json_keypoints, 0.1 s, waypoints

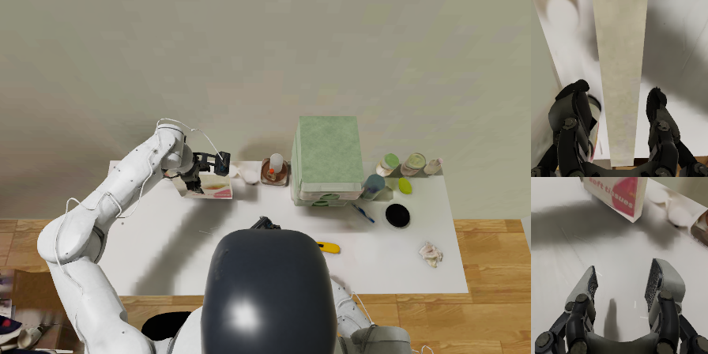R 354 12 79, 67 62 -42, 68 -73 0, 58. L 492 183 123, 0 -21 -98, -100 2 -1, 61. Camera 76 -2 1171, 38 -2 -92, 0 -100 2
{"right": {"points": [274.2, -62.4, 129.2, 327.7, 40.3, 78.9, 380.6, -17.0, 78.6]}, "left": {"points": [491.8, 207.8, 240.1, 451.6, 184.0, 122.4, 532.6, 182.0, 123.0]}}

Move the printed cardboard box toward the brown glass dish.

{"right": {"points": [274.6, -62.0, 129.4, 328.0, 40.6, 78.9, 381.2, -17.2, 78.9]}, "left": {"points": [490.8, 207.3, 236.4, 470.1, 182.9, 119.0, 510.6, 181.8, 119.1]}}
